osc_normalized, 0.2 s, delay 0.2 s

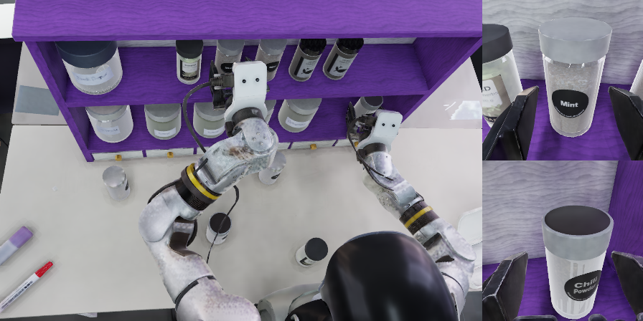R 432 -227 117, 97 -16 -18, -16 -99 0, 65. L 428 91 293, 99 10 -14, 10 -99 -1, 54. Camera 13 201 859, 38 -17 -91, -12 -98 13

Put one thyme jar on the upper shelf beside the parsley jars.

[-0.058, 0.010, 0.000, 0.000, 0.000, 0.000, -0.61, -0.138, 0.013, 0.029, 0.017, -0.073, 0.067, -0.34]
